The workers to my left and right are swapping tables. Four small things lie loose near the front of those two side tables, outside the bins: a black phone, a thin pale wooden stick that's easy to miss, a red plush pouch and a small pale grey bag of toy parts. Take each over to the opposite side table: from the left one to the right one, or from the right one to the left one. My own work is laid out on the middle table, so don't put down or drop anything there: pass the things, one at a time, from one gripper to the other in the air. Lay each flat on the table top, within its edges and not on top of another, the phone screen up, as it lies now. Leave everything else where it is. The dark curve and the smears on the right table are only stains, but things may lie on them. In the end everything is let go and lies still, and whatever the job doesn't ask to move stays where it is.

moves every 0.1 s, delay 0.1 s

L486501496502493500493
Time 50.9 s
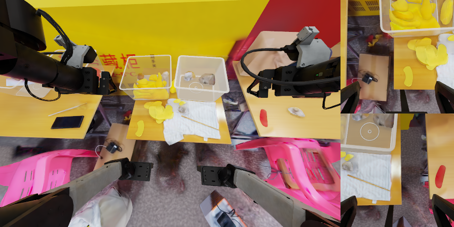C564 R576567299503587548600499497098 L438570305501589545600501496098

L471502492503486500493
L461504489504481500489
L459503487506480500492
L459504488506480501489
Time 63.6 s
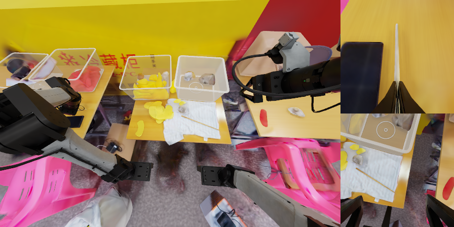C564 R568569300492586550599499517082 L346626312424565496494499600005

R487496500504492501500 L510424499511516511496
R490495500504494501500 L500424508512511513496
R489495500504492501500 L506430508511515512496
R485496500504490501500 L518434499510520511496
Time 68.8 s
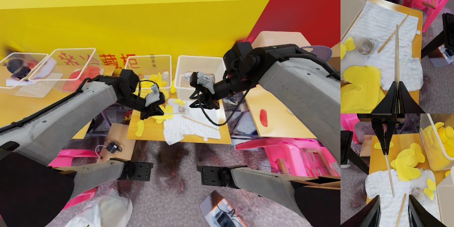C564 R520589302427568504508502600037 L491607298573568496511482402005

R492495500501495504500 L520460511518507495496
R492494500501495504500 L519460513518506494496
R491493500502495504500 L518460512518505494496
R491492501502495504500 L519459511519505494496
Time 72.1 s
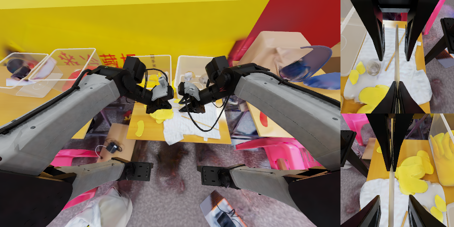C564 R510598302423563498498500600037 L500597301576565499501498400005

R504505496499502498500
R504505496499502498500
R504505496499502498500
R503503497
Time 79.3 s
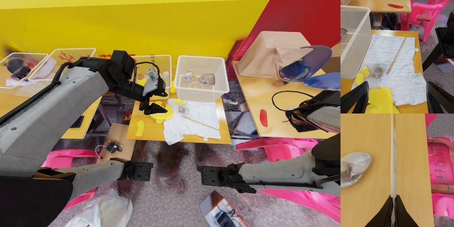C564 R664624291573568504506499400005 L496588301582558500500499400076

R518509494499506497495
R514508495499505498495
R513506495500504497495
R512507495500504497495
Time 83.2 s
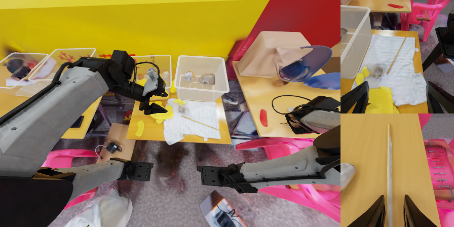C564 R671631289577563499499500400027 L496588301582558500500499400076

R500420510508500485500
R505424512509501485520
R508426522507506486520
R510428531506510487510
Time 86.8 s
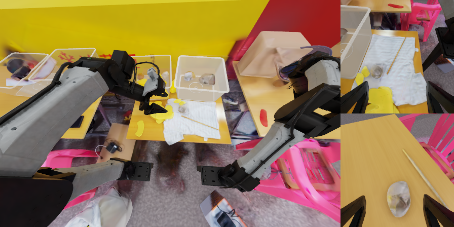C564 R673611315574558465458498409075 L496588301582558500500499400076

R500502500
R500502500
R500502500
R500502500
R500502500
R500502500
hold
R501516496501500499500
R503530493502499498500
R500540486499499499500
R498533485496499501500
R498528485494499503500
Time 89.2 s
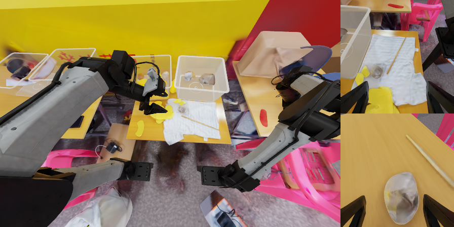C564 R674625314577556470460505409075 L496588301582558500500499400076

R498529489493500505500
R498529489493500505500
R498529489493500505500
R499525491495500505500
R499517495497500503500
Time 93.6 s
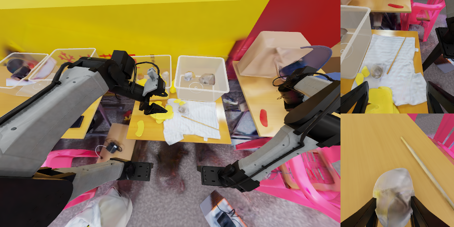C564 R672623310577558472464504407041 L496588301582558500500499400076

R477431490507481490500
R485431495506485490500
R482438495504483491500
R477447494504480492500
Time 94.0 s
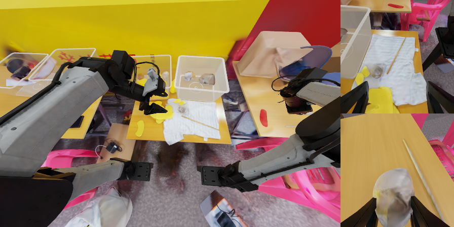C564 R665616307581557488480508402041 L496588301582558500500499400076

R469451490503476493500
R468446494504475492500
R468445496505474491500
R467449497505473492500
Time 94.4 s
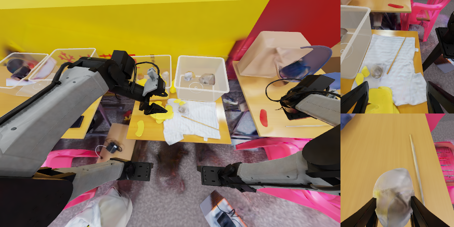C564 R655614302581559505501508400041 L496588301582558500500499400076

R466453498505473492500
R465454500505473492500
R465455502506472492500
R464456502506472491500
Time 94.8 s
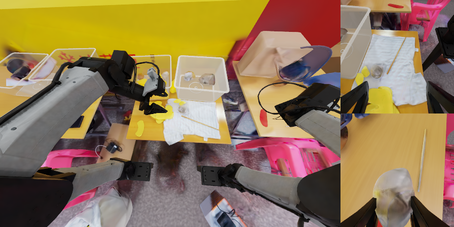C564 R641610299573561530532508406041 L496588301582558500500499400076

R463458502506472491500
R461460502506472492500
R461462503506472492500
R461463503507472492500
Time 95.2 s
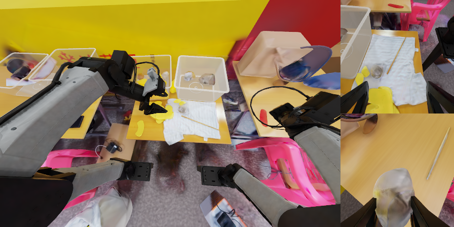C564 R628607297561562550557510418041 L496588301582558500500499400076

R460464504507472491500
R459464504507471491500
R459465505507471491500
R459466505507471491500
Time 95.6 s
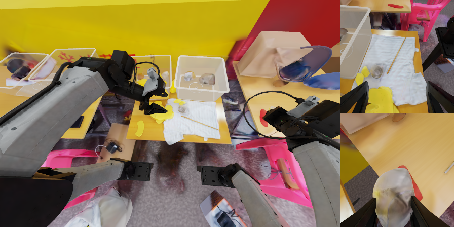C564 R615606296543562565577512438041 L496588301582558500500499400076

R458467504508471491500
R458468504508471491500
R458468504509471490500
R458469504509471490500
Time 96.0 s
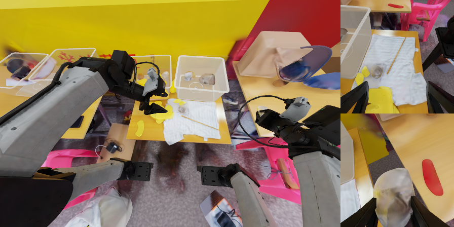C564 R601604296521562575592514463041 L496588301582558500500499400076

R458470504509471490500
R457470505509471490500
R457469506510471489500
R456466507511470489500
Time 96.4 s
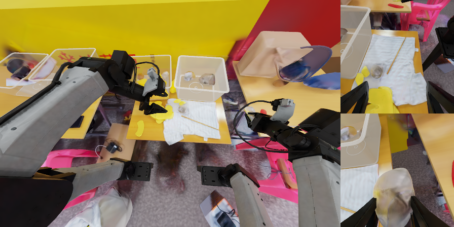C564 R588605295498563578598517489041 L496588301582558500500499400076

R457465507512470489500
R458463508514470489500
R459461509515471488500
R459463509514471489500
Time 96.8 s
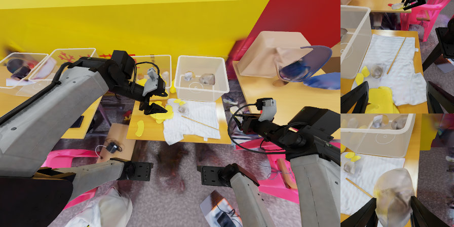C564 R574604295474562575597518519041 L496588301582558500500499400076

R460465508514471490500
R460468508513472491500
R460469508514472492500
R460469508514472492500
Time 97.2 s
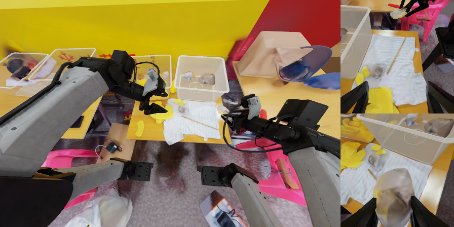C564 R560603296454561565587516547041 L496588301582558500500499400076

R460469508514472493500
R459469509515472494500
R459470509516473495500
R459471508515473496500
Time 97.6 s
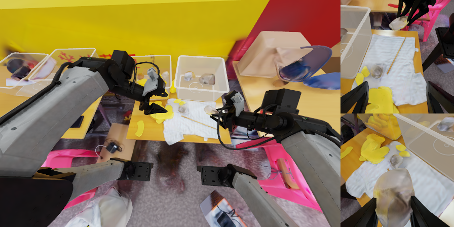C564 R546603296437560548569516571041 L496588301582558500500499400076

R459471508515473496500
R459470509516473497500
R458471509516473498500
R458471509516472499500
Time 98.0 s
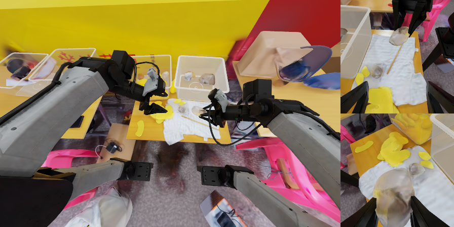C564 R533603297425560529546516587041 L496588301582558500500499400076

R458471509516472500500
R459472510517475500500
R463472510517478501500
R469472508516482501500
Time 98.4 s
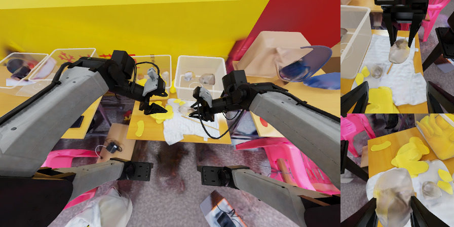C564 R520603299420560508520514597041 L496588301582558500500499400076

R474472509515487502500
R477472508514490502500
R480472507513493502500
R482473507512494502500
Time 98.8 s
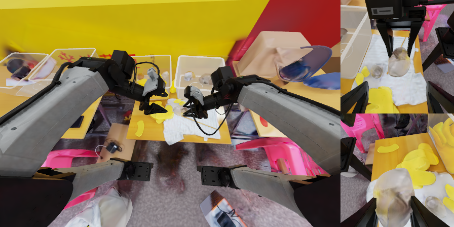C564 R514603299420560500509512599041 L496588301582558500500499400076

R484473507512495502500
R484473508512495502500
R484473508512496503500
R484473508512496503500
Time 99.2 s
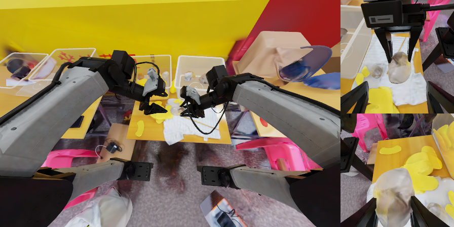C564 R510603299420560496504512599041 L496588301582558500500499400076

R487472508512497503500
R489472508512497503500
R491471508512498503500
R491472508512498503500
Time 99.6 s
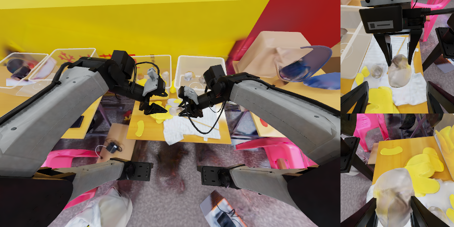C564 R509604299420559494502512599041 L496588301582558500500499400076

R491472507512498503500
R491472507511498503500
R494476505510499502500
R497482502507500501500
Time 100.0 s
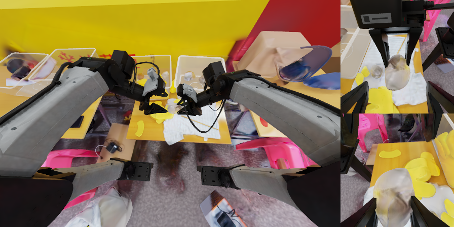C564 R507600301419559496500507600041 L496588301582558500500499400076

R499488501505500501500
R500494501
hold
hold
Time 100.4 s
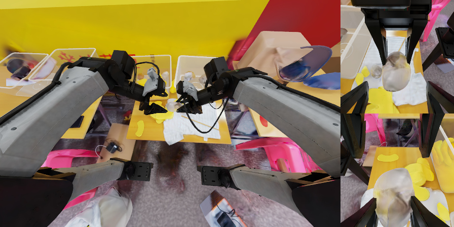C564 R506597301418558499500502600041 L496588301582558500500499400076

hold
L502510500
L504518501
L504519498
L506519496497500500500
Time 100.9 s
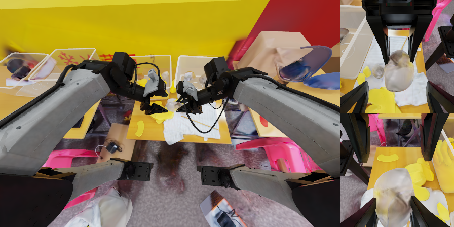C564 R506597301418558499500502600041 L496590302582557501501501400076

L508518497
L509518495497501500500
L507514494497501501500
L508511494497501501500
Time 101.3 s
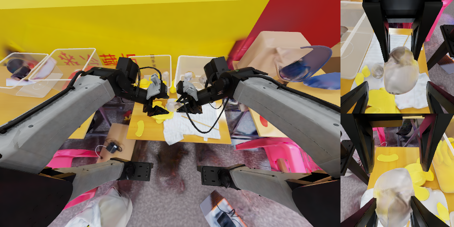C564 R507597301418558499500502600041 L498594303582557502502501400076

L510510495
L511510495
L511511495497500501500
L510511495497500501500
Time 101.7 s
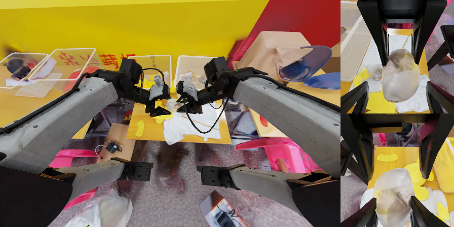C564 R507597301418558499500501600041 L500596303582557501501501400076

L508510495497500501500
L505508495497500501500
L504507495
L503507495
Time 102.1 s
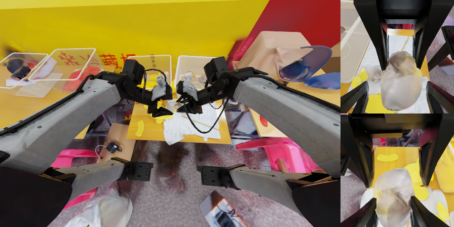C564 R507597301418558499500501600041 L502597303582557501502500400076

L503507495
L503507495
L502505496
L501502498499501501460
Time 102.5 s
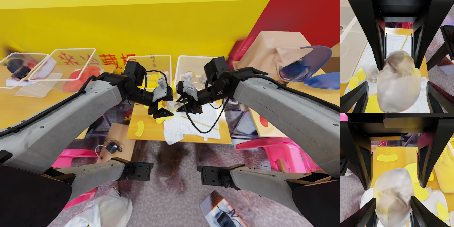C564 R507597301418558499500501600041 L502598302582557500501498400076

L501501499500501500460
L500500500500500500482
L500500500500500500492
L500500500500500500492
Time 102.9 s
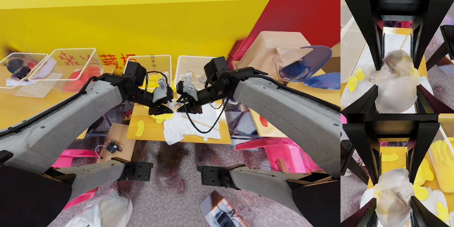C564 R507597301418558499500501600041 L502598302582558500501498400043

L500500500500500500492
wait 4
R500500500499500500527
R500500500499500500527
R500500500500500500515
hold
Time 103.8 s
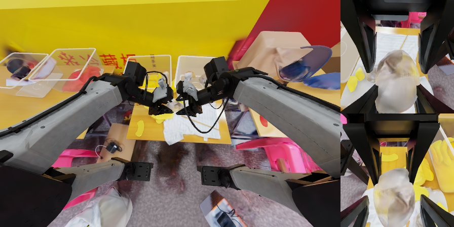C564 R507597301418558499500501600067 L502598302582558500501498400043

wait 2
R509493500500500498500 L493500500500500500504
R518485500500500495500 L485501499
R524480503502500494500 L473501499501499500500
R526481507505499494500 L463500503503498499500
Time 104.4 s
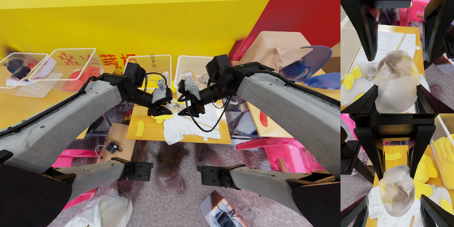C564 R509593300420560497500506600068 L500599300581559498502495400043

R521488507505498495512 L459498502505494498500
R515495507505498495512 L459496500506492497500
R509502506503498496520 L458494497506489497500
R506507505501499497515 L458490496507487498500
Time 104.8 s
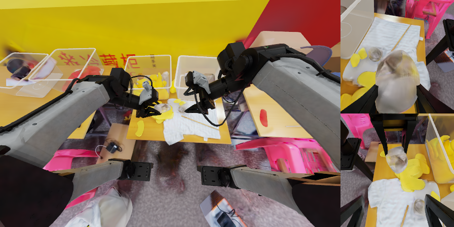C564 R515586300422563499500502600083 L486602301580560505512493401043

R504508505500500498510 L459490496507486498500
R504509505 L459492496506486498500
R504509504 L459494497505486498500
R504509503 L459494498505486499500
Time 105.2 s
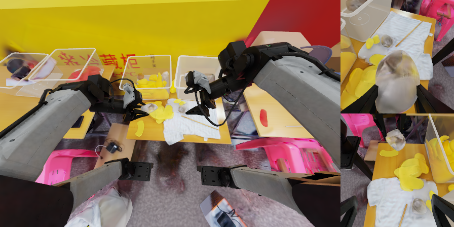C564 R515586300423563500500500600097 L471601300578560521530494405043

R503508502 L459494498506486499500
R502505501 L459494498506485500500
R501504500 L459495498506485500500
R500502500 L459495498506485500500
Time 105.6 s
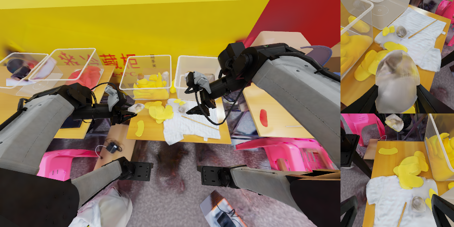C564 R516588301423564499500501600097 L456601300572560535547494412043

L459495499506486500500
L459496499505486500500
L458497501504485500500
L456496502504485500500
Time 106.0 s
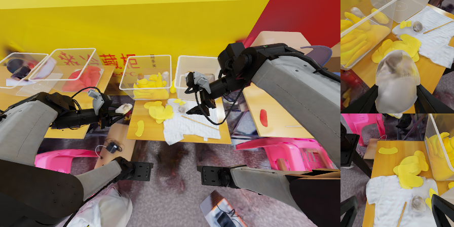C564 R516588301424564499500501600097 L442602299564559548563496422043

L455495503504484501500
L453493505505484502500
L452492506505484502500
L451492506504483501500
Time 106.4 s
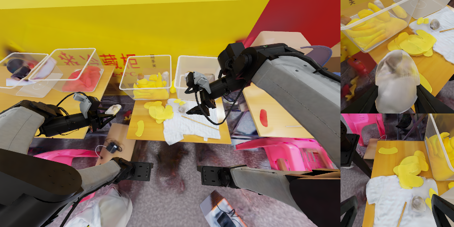C564 R516588301424564499500501600097 L429604298555559559575495434043

L451493505504482501500
L451492505503482500500
L451491505503481499500
L450492505503481499500
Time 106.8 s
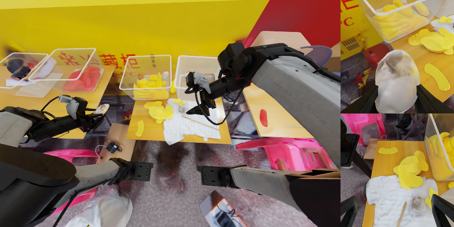C564 R516588301424564499500501600097 L414605299542559568586498449043

L451492504502481498500
L451493503502481498500
L451493503502480498500
L451493502501480498500
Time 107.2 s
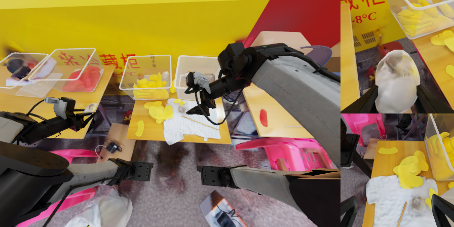C564 R516588301424564499500501600097 L401606301530559575593499463043

L451494502501480497500
L449495501500480497500
L449496500500479497500
L448497500500479498500
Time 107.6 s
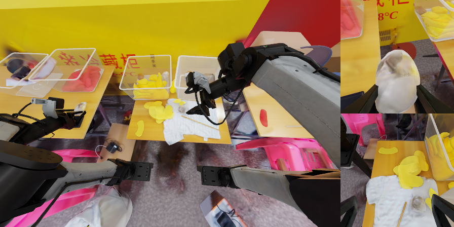C564 R516588301424564499500501600097 L385607303514558580598500483043

L448497500500479497500
L448497499499478497500
L447498499499478497500
L447497499499478498500
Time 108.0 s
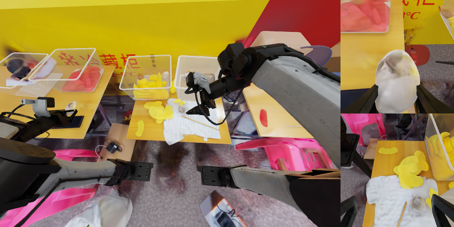C564 R516588301424564499500501600097 L371608304499558582600500501043

L446498498500478498500
L446499498500478498500
L445499498500477498500
L444499498500477499500
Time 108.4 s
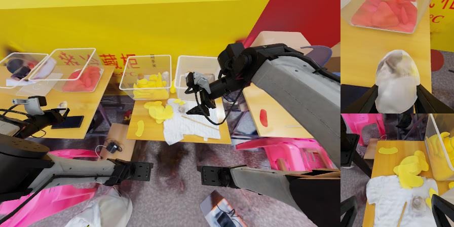C564 R516588301424564499500501600097 L356611306485558580598499520043

L444498498500477499500
L445499499500477499500
L445499500500478500500
L445499501500478500500
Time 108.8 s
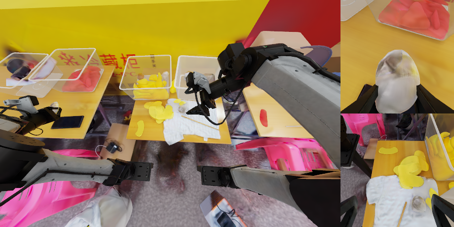C564 R516588301424564499500501600097 L343613307472558576593498537043

L446499502500478501500
L447499504500478501500
L449500507500478501500
L448501508500478502500
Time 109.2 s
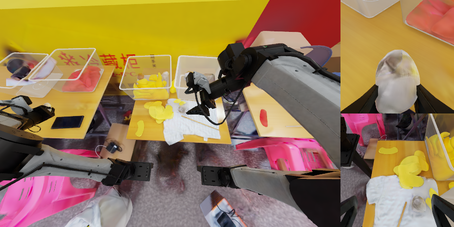C564 R516588301424564499500501600097 L327617309456560567583497556043

L449502508500478502500
L450503508500479502500
L452504510500482503500
L456505511500486503500
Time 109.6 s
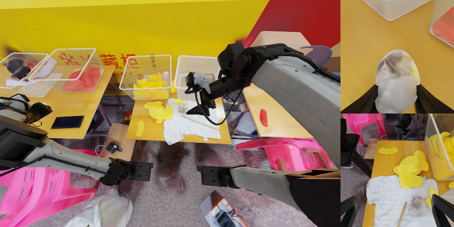C564 R516588301424564499500501600097 L313621314445560558571497570043

L468503506500490502500
L476505504500493502500
L480505504500495502500
L481506505500496503500
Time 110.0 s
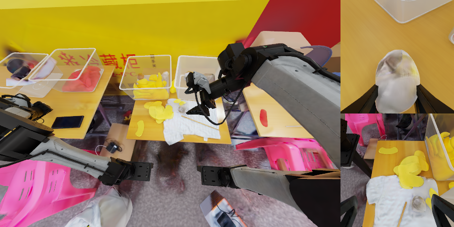C564 R516588301424564499500501600097 L305626317441561553566498575043

L486503503500497502500
L489502501500497503500
L489498501501497504500
L490498500501498504500
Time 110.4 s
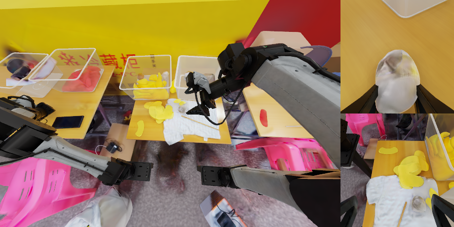C564 R516588301424564499500501600097 L303630318441561553565498576043

L492503500500498502500
L493507499
L493508499
L494508499
